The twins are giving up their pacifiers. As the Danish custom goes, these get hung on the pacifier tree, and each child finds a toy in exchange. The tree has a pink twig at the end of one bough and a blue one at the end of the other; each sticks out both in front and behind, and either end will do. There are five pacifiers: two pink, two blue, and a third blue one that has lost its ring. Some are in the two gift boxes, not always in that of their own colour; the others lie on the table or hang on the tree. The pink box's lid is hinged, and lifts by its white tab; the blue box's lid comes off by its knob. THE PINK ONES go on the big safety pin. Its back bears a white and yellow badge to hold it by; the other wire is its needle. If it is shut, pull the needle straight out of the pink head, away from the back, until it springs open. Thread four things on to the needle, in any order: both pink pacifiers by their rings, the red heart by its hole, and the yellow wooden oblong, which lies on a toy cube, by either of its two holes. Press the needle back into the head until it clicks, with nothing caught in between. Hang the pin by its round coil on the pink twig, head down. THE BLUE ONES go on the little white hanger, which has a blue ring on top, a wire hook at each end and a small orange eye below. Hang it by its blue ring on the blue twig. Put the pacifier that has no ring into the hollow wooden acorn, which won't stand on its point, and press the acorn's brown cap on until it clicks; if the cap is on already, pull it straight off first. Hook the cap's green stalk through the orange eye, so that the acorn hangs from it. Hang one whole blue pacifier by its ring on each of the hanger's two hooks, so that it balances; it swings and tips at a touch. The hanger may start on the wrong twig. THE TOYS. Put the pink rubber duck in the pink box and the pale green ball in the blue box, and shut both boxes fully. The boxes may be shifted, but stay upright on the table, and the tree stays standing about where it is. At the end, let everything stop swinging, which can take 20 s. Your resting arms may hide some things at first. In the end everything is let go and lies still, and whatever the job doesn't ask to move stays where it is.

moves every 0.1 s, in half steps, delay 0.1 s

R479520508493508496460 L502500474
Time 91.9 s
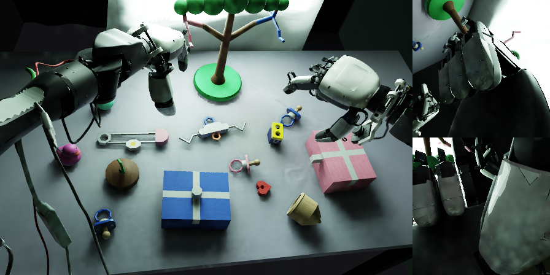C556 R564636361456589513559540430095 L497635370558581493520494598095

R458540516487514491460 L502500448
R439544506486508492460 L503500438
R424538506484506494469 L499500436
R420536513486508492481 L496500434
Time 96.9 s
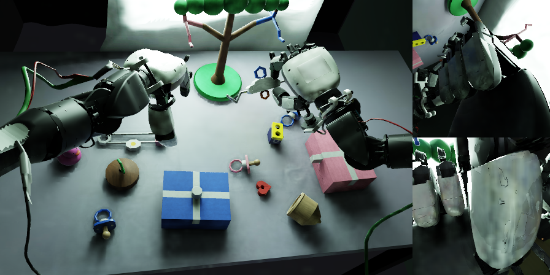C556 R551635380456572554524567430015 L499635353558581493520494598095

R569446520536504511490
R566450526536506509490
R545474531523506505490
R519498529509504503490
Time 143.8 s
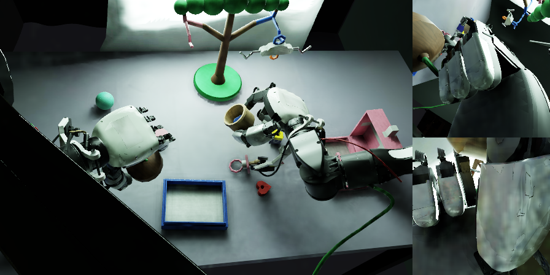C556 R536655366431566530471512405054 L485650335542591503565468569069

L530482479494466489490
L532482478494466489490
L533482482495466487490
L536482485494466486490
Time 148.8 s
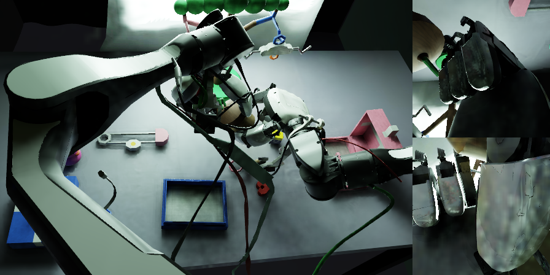C556 R536656366432567529471512405054 L528648367575564513437566541069

R497494500 L513514495
R496494502 L513516495
R496494502 L513516495
R499496501 L513514495
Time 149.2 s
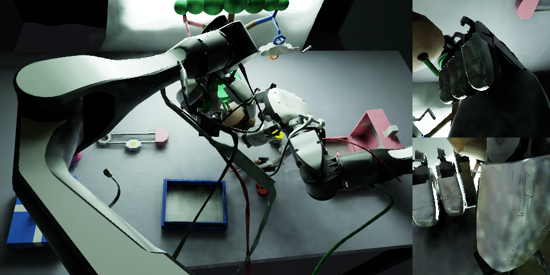C556 R537656367432567530470512405054 L530650367576564513437566541069

R496494502 L514516494
R496494502 L515518492
R493492499 L512518492
R492490500 L508514491
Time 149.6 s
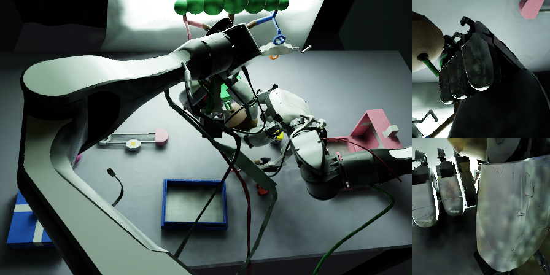C556 R538657367433568530469511406054 L532651367576564513437566541069

R490490499 L508512491
R490490499 L505512491
R490492499 L505512491
R492492500 L505512491
R492492500 L505512491
R493492499 L505512491
R494494500 L505512491
R494494500 L505512491
R494494500 L505512491
R494494500 L505512491
R496496499 L505512491
R497496500 L505512491
R496496499 L505514491
R496496499 L505514491
R497498500 L505514491
L505514491
L505514491
L505514491
L496502493
L484492494
L487496493500500500527
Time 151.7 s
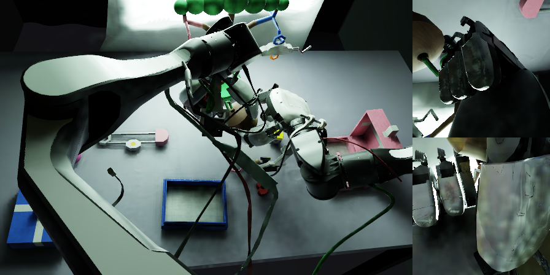C556 R537655367432566531470513406054 L531649368576564513437566541069

R507508498 L493506493500500503527
R510512498 L500512492499502501521
R525532499490506493490 L500508494499500501512
R528532499491506492490 L503504497500500500508
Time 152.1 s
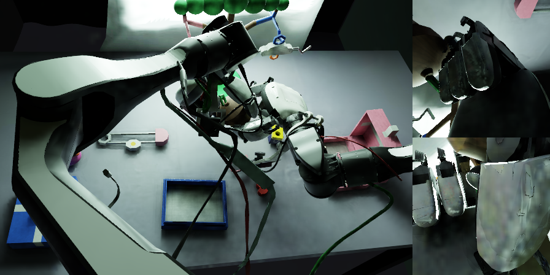C556 R533651367428563531472515405054 L530650367575564513437566541083

R527528500493506493490 L501500499500500500506
R518520501496504496490 L501500499500500500505
R513512504
R509506503
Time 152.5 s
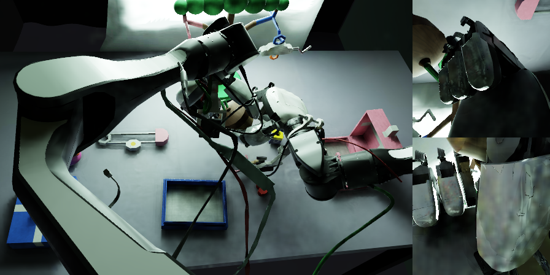C556 R535654366430565529472512405054 L530651367575564513437566541085

R506504503 L479480502
L456458506
L458462510
L450460513
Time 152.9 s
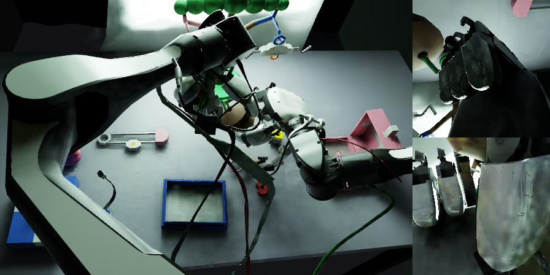C556 R536655366430565530471512405054 L528646366576564511438566542086

L445454509
L459462509
R523498510498508511490 L475482509
R548498522492516523490 L489494503
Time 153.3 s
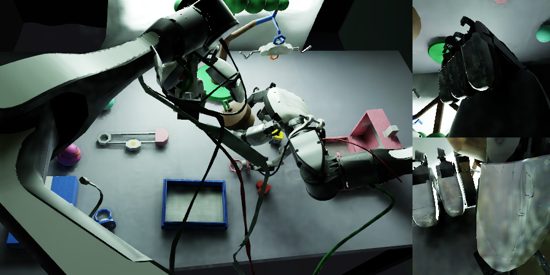C556 R536654367429564530470511405054 L520640368575564513437566542086

R568500533491520524490
R575500537491520524490
R575500537494520524490
R575500537492520523490
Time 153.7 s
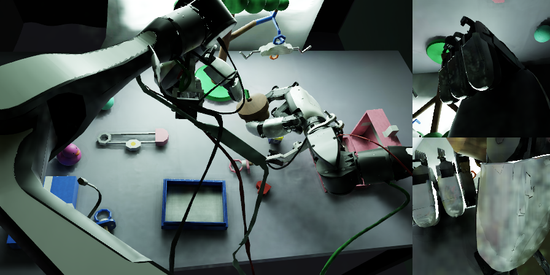C556 R546654372421550535458497410054 L519639368575564513437566542086

R552502524495512512490
R542500523496510510490
R536498523496512516490
R535500521496510513490
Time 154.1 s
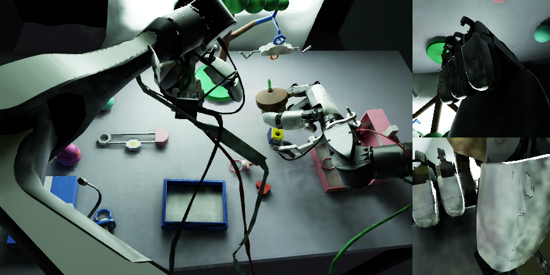C556 R555654377419541541450487414054 L519640368575564513437566542086

R530502517497508509490
R522502520499506504490
R513500518497504503490
R508498518
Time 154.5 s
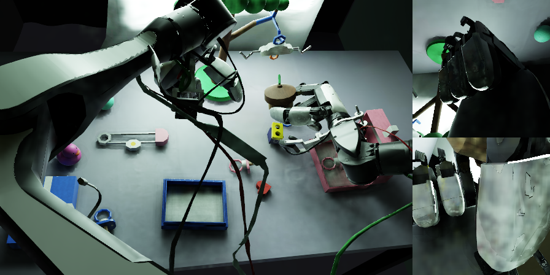C556 R560655380419537544447481418054 L519640368575564513437566542086

R505496518502502504490
R505496518
R506498517500502503490
R505500513
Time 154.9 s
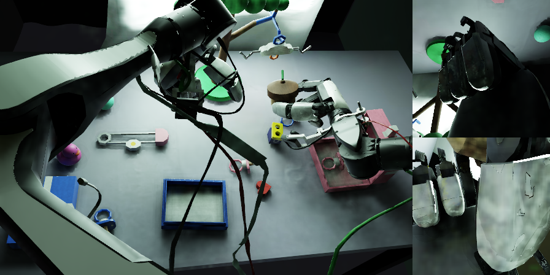C556 R561654383418536546446481418054 L519640368575564513437566542086

R500498508
R499496504
R496496502
R497498500
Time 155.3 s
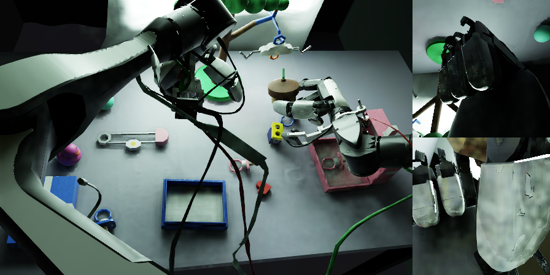C556 R561654384418535546446480418054 L519640368575564513437566542086

hold
R498502523499498501490
R499504545497496500490
R506500561499496499490
R509498566
R509498566500496500490
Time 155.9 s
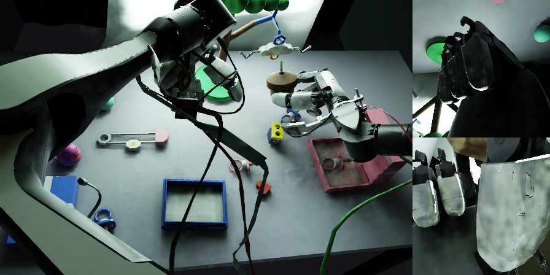C556 R562655392417536543448479417054 L519639368575564513437566542086

R509500566
R489496547
R471494528500498500490
R459494506
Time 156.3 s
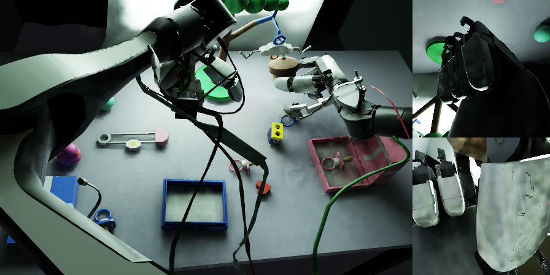C556 R564655403417537542448479417054 L519639368575564513437566542086

R454496490
R475502480
R496506475500500500490
R503510470
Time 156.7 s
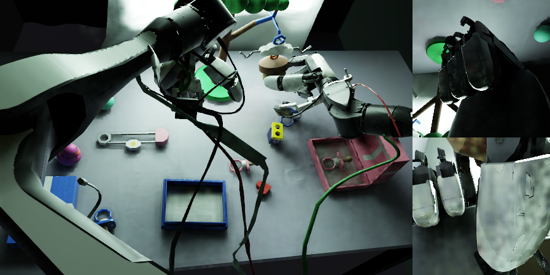C556 R557654402416536541450479416054 L519639368575564513437566542086

R508510474
R505506480
R502508486507498498490
R500510492513496498490
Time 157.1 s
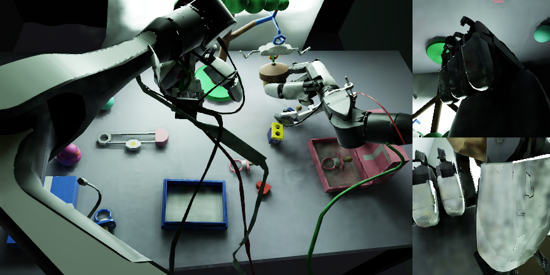C556 R558655398416536541450480416054 L519639368575564513437566542086

R501518499515496498490
R500522503515494498490
R503524506514496497490
R506518503506498497514
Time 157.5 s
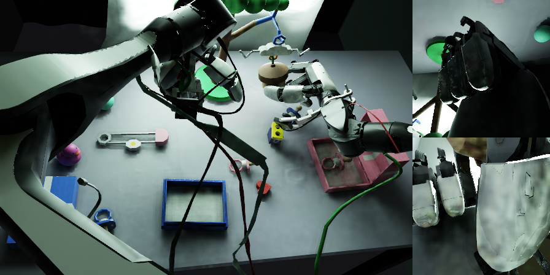C556 R557655398414529542454490412054 L519639368575564513437566542086

R506516500501500496514
R506518497498500496509
R505518494497500494505
R505518494497500494505
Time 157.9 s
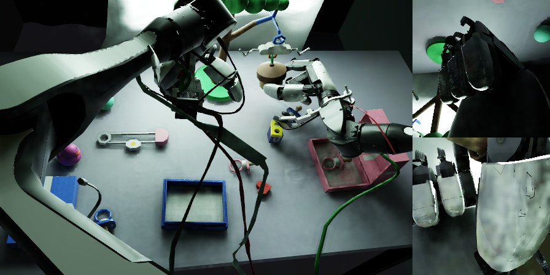C556 R557655399414527543454492412055 L519639368575564513437566542086

R504518493498500493505
R504516493497500494526
R503516494497498494526
R503516494497498494520
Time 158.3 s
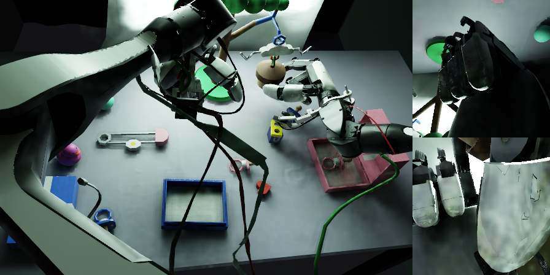C556 R557655399414528543453493412065 L519639368575564513437566542086

R503516494497498494512
R503514494496500496508
R503516494496500496506
R503514494498498496505
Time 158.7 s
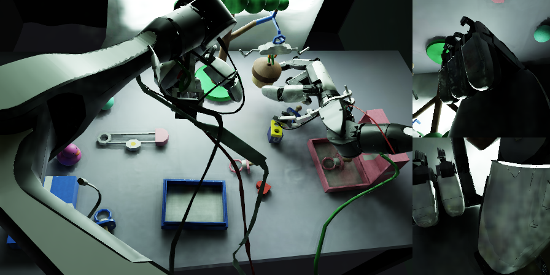C556 R557655399414528543453492412077 L519639368575564513437566542086

R503514494
R503514494
R504516496
R504516496
